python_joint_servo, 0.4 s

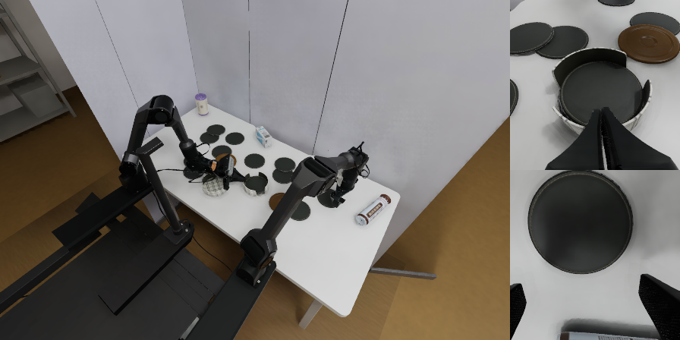R joints -18 129 -102 1 64 -103, 443 -417 53, -1 -2 -100, 100 -4 0, 99. L joints -46 119 -36 8 -51 1, 279 -31 48, 49 -71 -50, -82 -57 0, 0. Camera -265 -489 890, 54 39 -74, 59 -81 0
right.servo_j([-0.306, 2.254, -1.780, 0.018, 1.117, -1.804])
right.gripper.move(0.099)
left.servo_j([-0.799, 2.082, -0.627, 0.140, -0.887, 0.025])
left.gripper.move(0.000)

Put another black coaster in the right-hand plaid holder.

right.servo_j([-0.308, 2.303, -1.731, 0.030, 1.015, -1.815])
right.gripper.move(0.100)
